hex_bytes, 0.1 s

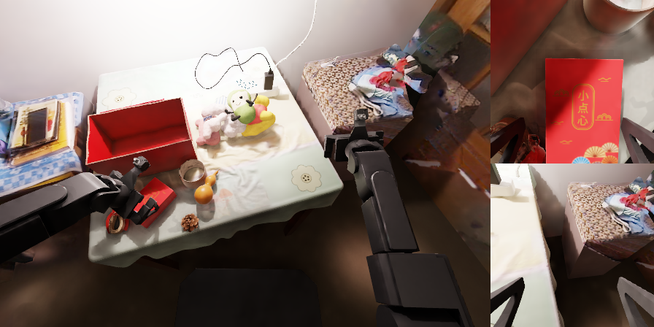R 300 512 388, 10 53 84, 99 -16 -2, 99. L -279 570 218, 18 94 28, 82 1 -57, 99. Base. Camera 621, 1 86 50, 100 -1 0

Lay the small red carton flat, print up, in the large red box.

80080080080080080001E7F27FC82A800800800018800800800
